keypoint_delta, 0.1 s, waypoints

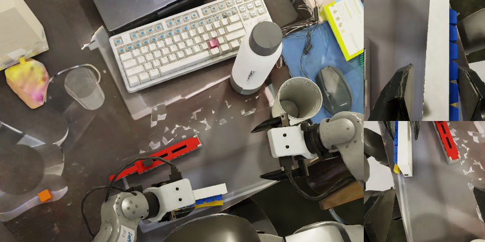R 150 848 113, -72 69 -13, -17 1 99, 80. L 12 936 36, 68 71 18, 28 -3 -96, 43. Camera 984, 0 98 20, 100 0 0

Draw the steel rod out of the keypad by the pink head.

R501501500500499500500500500 L498499503501500497498500505
